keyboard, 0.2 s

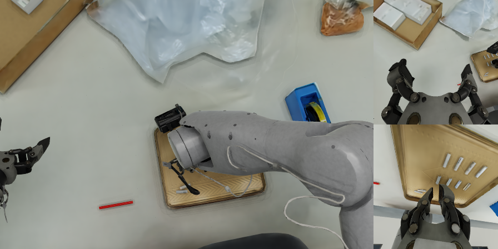R 23 1158 194, 0 100 0, 89 1 46, 13. L -336 939 214, 9 59 80, 99 1 -12, 121. Camera 1201, 0 97 24, 100 0 0

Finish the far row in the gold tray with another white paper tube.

R> a3 r3 s4 q8 x1
